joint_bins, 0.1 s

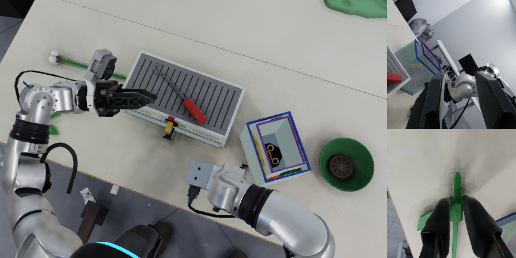R joints -98 -35 93 -11 55 69 29, 238 -63 17, 0 -3 -100, 100 10 0, 13. L joints -37 59 8 18 -92 70 -47, 302 142 210, 37 -92 14, -52 -9 85, 29. Camera 135 -28 827, 24 11 -96, 44 -90 0

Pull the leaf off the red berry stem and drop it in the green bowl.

120 124 126 125 131 131 134 0 128 128 128 128 128 128 128 95
